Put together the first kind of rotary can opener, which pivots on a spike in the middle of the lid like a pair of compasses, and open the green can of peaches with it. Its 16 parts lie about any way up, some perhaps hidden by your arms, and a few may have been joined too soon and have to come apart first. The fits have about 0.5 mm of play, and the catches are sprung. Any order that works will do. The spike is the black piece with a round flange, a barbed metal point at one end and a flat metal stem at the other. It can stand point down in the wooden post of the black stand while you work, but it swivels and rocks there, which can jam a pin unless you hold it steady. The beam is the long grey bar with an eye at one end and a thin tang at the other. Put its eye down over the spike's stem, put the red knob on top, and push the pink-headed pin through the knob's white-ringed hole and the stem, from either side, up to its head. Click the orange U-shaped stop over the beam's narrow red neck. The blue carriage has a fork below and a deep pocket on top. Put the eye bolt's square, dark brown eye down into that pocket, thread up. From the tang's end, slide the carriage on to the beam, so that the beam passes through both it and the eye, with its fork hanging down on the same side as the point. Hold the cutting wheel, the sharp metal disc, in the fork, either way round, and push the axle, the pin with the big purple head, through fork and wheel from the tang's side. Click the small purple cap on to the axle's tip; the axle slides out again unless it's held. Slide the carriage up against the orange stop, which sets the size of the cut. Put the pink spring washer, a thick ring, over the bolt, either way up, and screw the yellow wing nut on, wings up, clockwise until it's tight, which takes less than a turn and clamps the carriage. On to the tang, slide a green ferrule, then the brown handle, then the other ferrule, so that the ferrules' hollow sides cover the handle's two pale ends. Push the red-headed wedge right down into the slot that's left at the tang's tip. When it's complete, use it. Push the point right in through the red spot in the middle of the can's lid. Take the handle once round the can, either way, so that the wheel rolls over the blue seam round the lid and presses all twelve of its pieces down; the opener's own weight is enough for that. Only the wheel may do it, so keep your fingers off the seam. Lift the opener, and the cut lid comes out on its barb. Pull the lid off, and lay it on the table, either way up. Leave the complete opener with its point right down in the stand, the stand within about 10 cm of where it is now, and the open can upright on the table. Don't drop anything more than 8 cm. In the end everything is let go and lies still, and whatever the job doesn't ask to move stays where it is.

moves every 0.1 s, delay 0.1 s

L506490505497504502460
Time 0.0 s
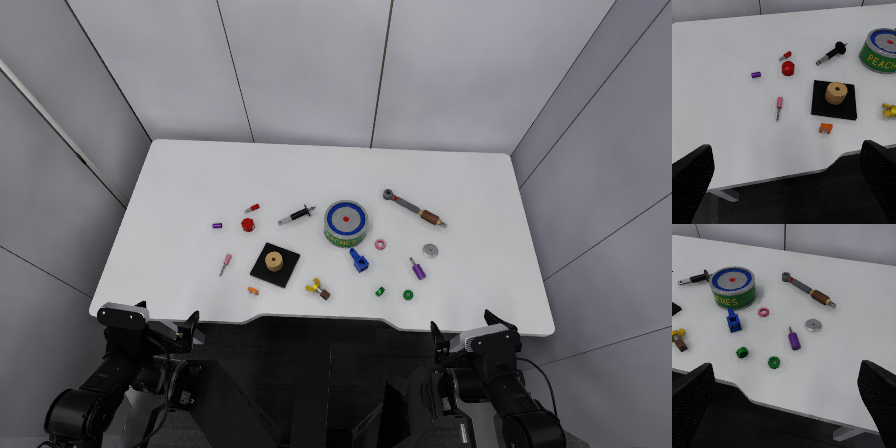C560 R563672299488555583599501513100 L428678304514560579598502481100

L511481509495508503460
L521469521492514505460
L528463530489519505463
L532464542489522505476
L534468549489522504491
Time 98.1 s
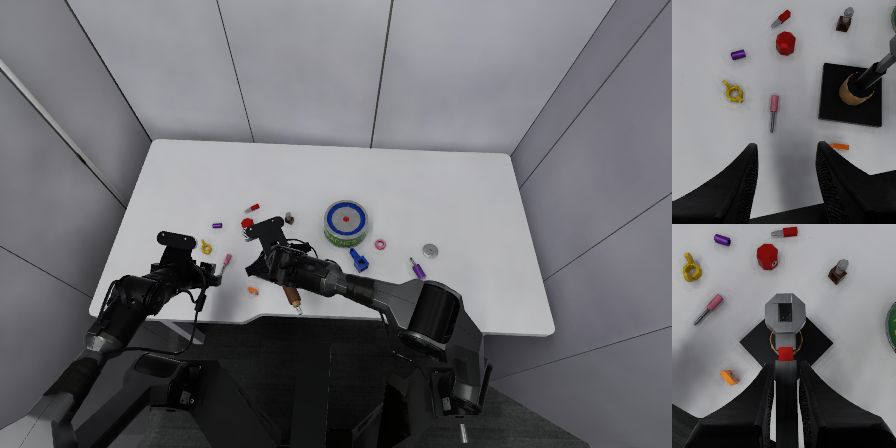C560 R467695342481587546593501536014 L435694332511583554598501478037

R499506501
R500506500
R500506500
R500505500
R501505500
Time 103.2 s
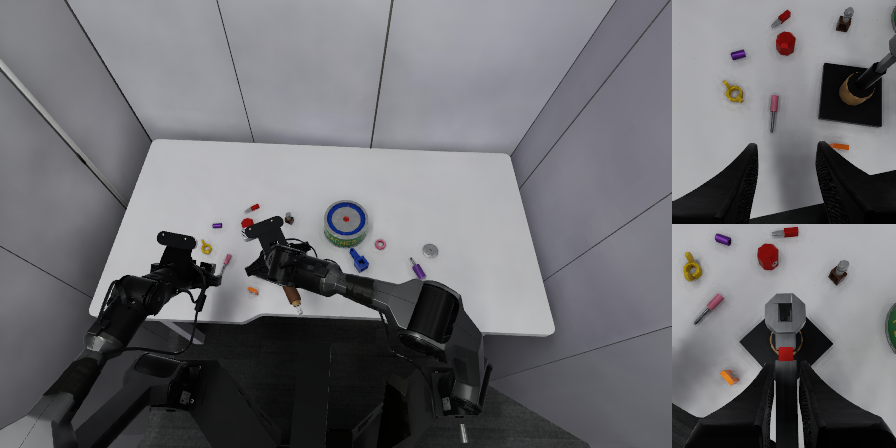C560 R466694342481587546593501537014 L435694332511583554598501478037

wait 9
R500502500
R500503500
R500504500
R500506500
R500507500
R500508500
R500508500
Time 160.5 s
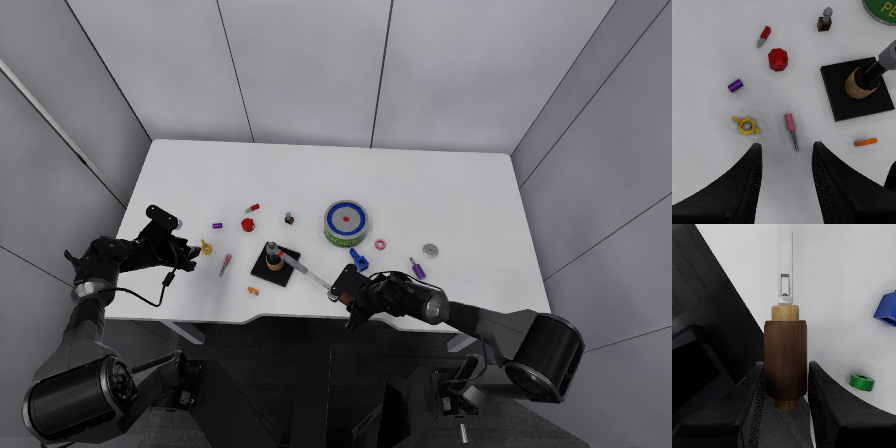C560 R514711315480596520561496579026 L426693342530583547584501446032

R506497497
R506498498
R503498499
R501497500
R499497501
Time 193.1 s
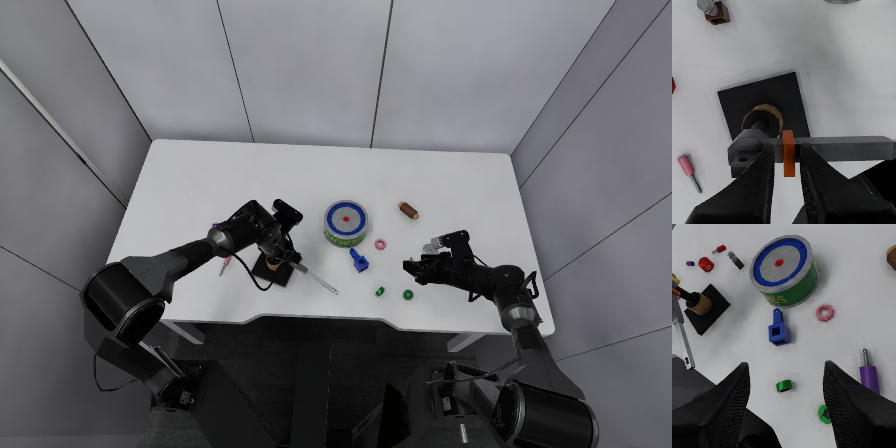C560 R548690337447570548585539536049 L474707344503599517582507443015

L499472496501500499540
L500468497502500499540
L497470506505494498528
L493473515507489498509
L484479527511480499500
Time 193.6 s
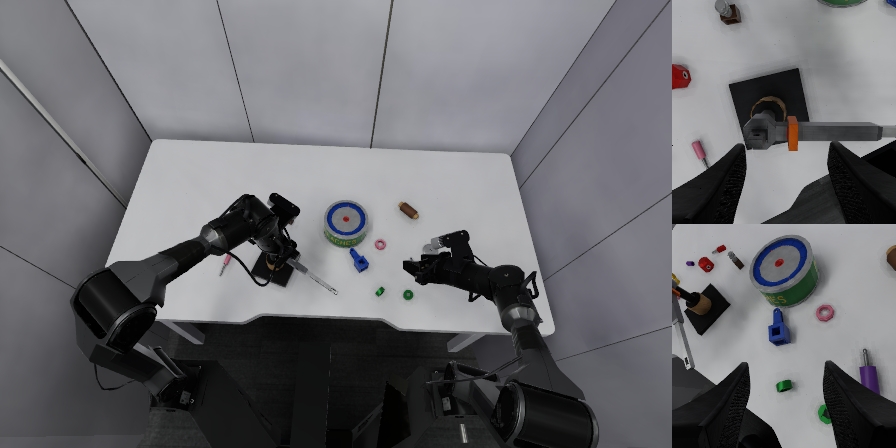C560 R548690337447570548585539536049 L473699344502598518583508446055

L477484535513474499500
L471495540515469499500
L470505543516468498500
L470521544516468497500
L468535542514468497500
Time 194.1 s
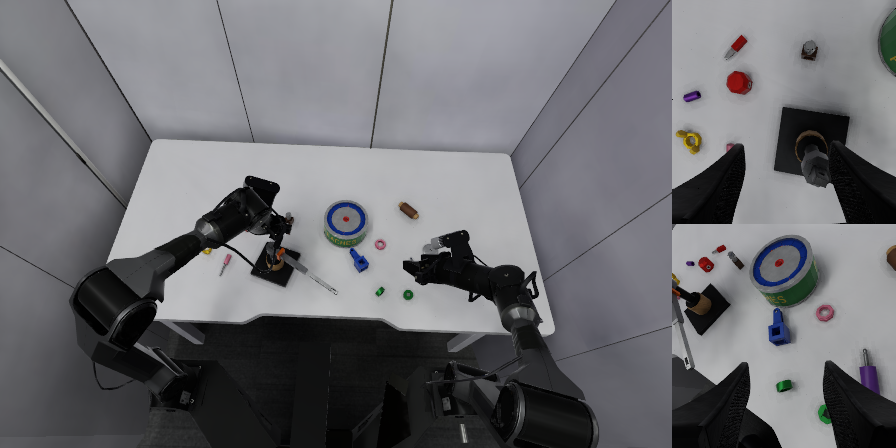C560 R548690337447570548585539536049 L463697360491594534597515483056

L468547538513470495500
L470553534512472494500
L475553528510478492500
L480549523508482491500
L486538517506487492500
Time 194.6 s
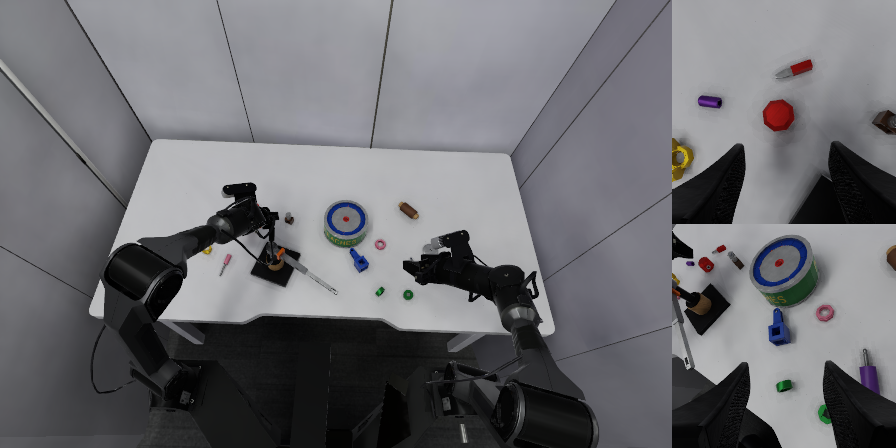C560 R548690337447570548585539536049 L451714374480589542597511522056

L490529513504490493500
L495516508502495496500
L499508504501498498500
L500503501
hold
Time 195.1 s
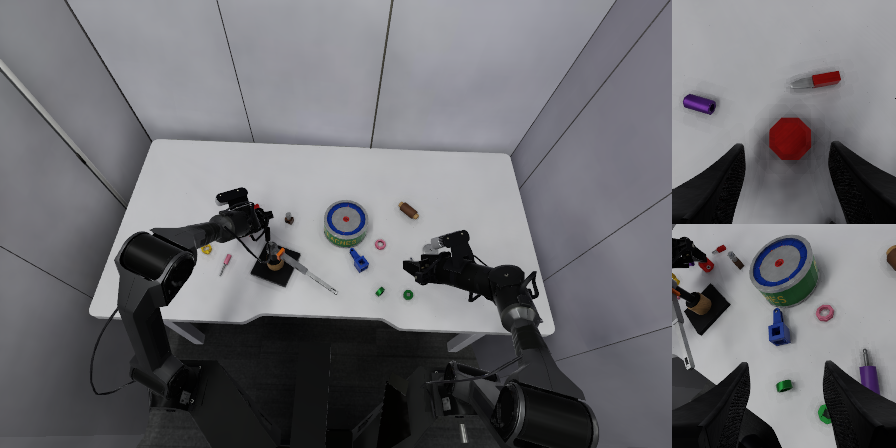C560 R548690337447570548585539536049 L446725380480588543593503536056

hold
hold
L501507503
L500513505501501499500
L500512505
L499510505
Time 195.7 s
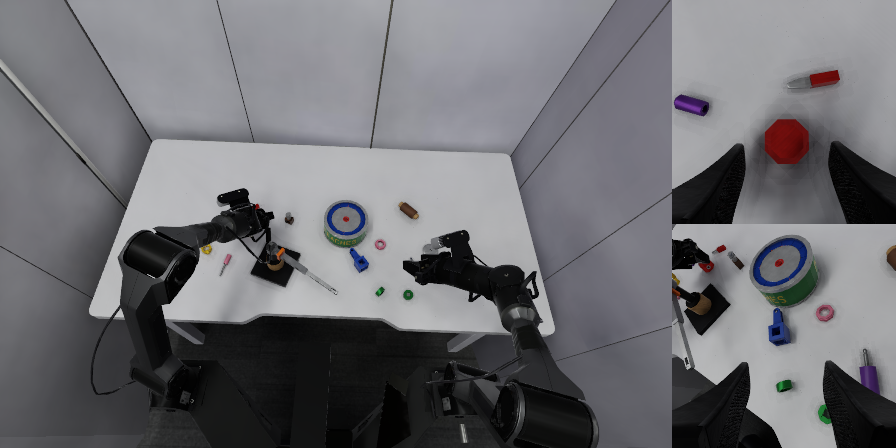C560 R548690337447570548585539536049 L446728381481588544593502536056

L498509504
L498509505
L498506504
L499505505
L499505506
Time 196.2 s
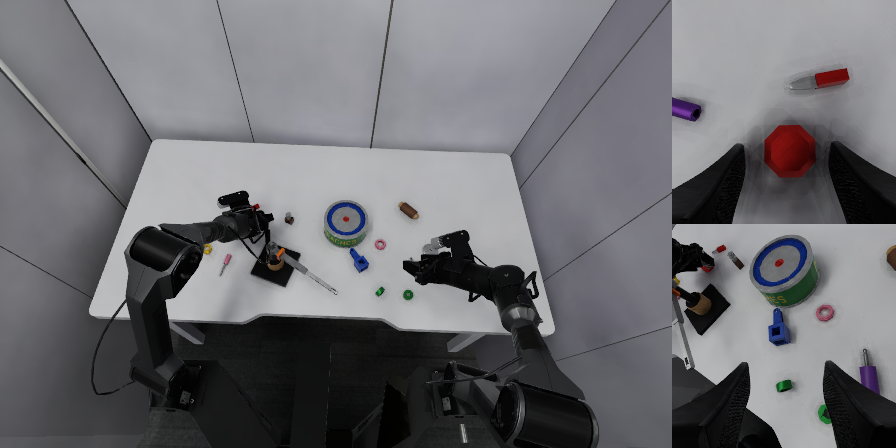C560 R548690337447570548585539536049 L445732382481588544593502535056

L500506507
L500505507
L501502506
L501500505
L501498504
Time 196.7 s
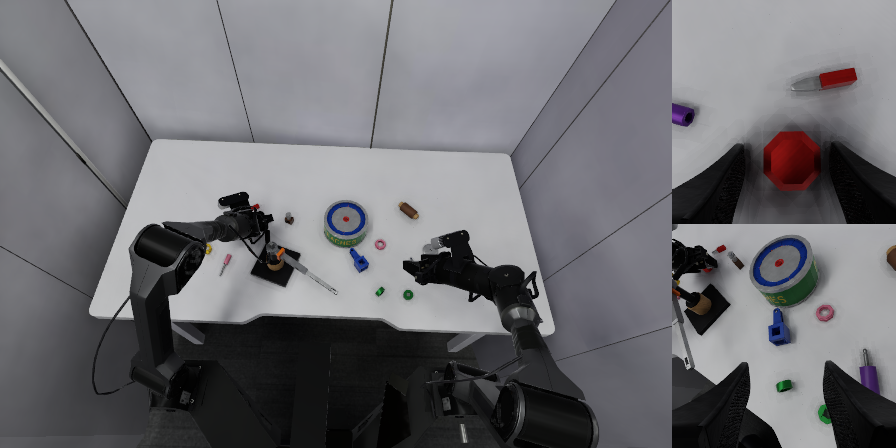C560 R548690337447570548585539536049 L445734383481588544594502535056

L501498504
L501498503
L501498503
L501498503
L501498503
L501498503
L501498503
L501498502
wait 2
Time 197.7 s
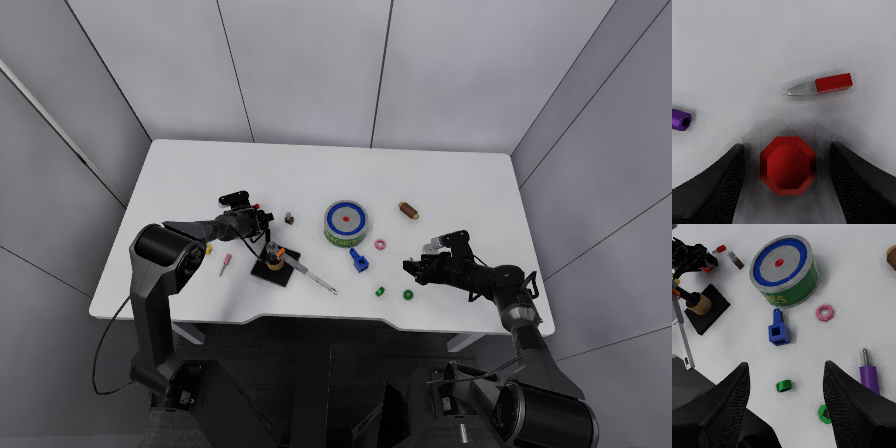C560 R548690337447570548585539536049 L445734384482588544594501535056

L500500500500501500460
L500500500500500500460
L500500500500500500460
L500500500500500500467
L500500500500500500467
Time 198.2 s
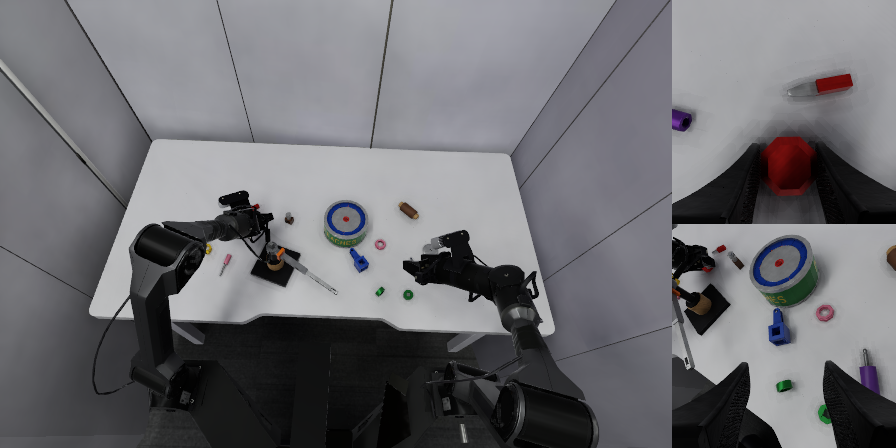C560 R548690337447570548585539536049 L445734384482588544593501535034

L500500500500500500467
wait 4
L500490500
L500479500
L495467497498505503490
L488456494497509506490
L486450490494516509490
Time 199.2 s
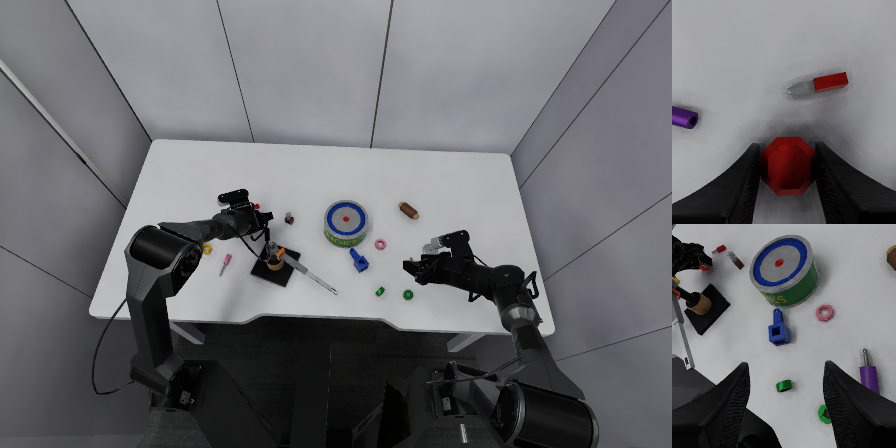C560 R548690337447570548585539536049 L445730383482589543595503532034

L485450485491521510490
L493455481488527508490
L501460478486531506490
L510465478487534503490
L516468478488536501490
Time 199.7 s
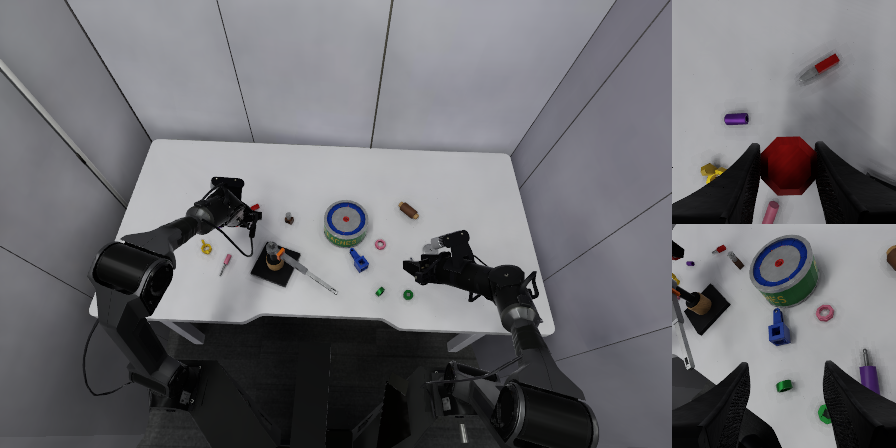C560 R548690337447570548585539536049 L441715374485593533599517499034

L522470479491537498490
L525471479492538496490
L528471480495538494490
L530472480497538492490
L532472481500538491490
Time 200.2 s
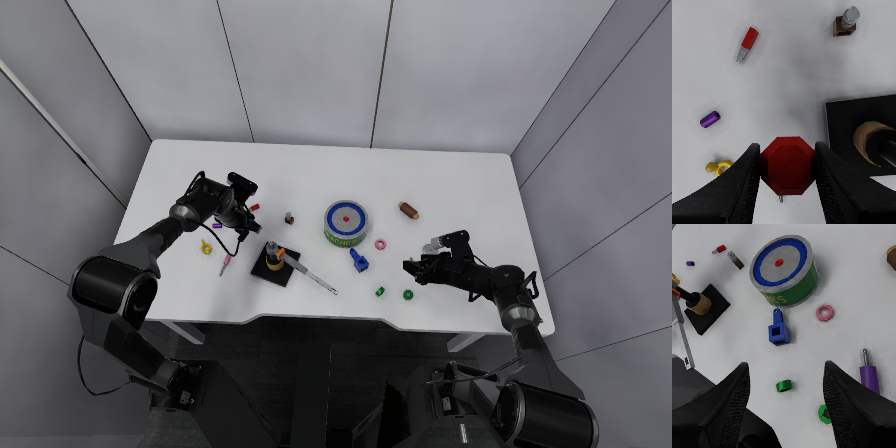C560 R548690337447570548585539536049 L448707364500597523587511453034

L533472481502538490490
L534473481504537489490
L534474480506537488490
L534477479508536487490
L534480478509534487490
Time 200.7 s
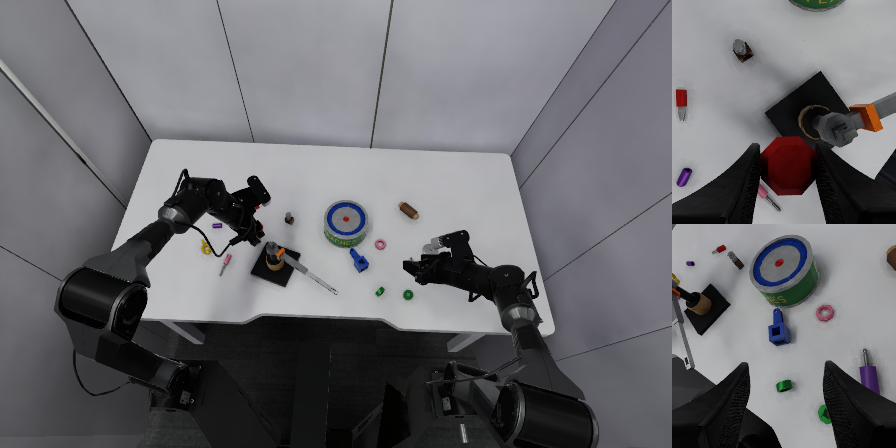C560 R548690337447570548585539536049 L460699355523596516553501415034

L528488478508528489490
L523493479506523491490
L515499485504515494490
L511503490503508495490
L507500495503504497490
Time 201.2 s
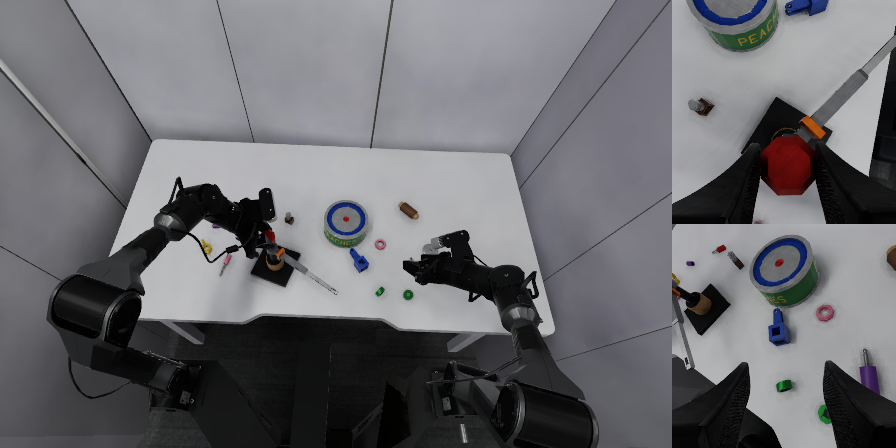C560 R548690337447570548585539536049 L468697346541591511518503402034

L506497498503502497490
L505494499502501498490
L505494498502500497490
L505494498
L505494498
